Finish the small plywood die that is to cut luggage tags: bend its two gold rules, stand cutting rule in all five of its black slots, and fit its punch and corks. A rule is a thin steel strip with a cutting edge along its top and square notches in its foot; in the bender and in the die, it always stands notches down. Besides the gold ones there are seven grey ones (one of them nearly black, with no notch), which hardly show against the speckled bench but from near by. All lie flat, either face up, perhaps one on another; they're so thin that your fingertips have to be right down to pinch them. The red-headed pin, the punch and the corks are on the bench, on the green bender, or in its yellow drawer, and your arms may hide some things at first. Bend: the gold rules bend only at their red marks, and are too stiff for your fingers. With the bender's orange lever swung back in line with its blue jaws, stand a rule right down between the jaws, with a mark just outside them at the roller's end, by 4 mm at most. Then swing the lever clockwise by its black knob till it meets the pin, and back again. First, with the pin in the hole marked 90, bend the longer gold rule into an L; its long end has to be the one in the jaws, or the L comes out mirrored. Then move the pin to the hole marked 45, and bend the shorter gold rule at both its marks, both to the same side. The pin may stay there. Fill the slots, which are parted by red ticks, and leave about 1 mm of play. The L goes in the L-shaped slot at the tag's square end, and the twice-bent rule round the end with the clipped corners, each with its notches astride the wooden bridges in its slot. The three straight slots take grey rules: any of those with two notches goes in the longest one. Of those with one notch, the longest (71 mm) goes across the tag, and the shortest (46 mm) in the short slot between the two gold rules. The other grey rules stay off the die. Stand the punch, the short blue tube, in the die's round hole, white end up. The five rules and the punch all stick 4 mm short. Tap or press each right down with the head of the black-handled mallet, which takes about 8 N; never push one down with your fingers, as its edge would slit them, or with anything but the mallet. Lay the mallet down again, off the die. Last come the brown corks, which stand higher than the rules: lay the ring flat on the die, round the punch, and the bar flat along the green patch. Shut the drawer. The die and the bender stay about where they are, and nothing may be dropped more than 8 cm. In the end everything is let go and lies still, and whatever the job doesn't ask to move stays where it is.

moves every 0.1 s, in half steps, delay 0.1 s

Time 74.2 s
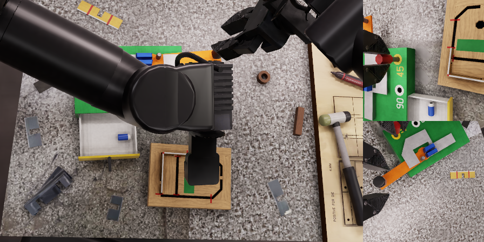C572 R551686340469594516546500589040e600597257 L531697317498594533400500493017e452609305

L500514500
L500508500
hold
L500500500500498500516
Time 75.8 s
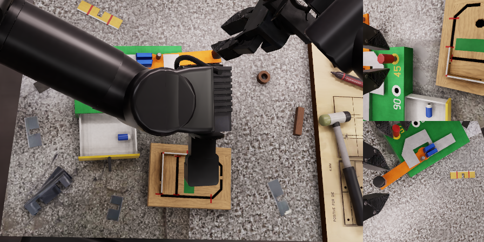C572 R551686340469594516546500589040e600597257 L531697317497594533400500492031e452610304

L472470537493474494500
L461476553491466493500
L460480555491464493500
L458484556491462493500
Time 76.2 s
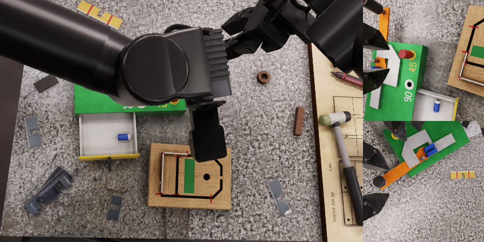C572 R551686340469594516546500589040e600597257 L526691324496596527403503475031e447608305

L457486554489462494500
L457492554489462494500
L460496555491460493500
L459500554491462493500
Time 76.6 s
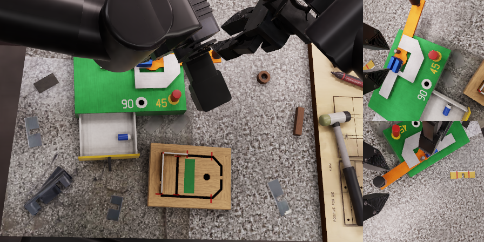C572 R551686340469594516546500589040e600597257 L518689335494598519414504449031e441608305

L459502554491462493500
L457510554491462493500
L459518554490462491500
L460532551489464494500
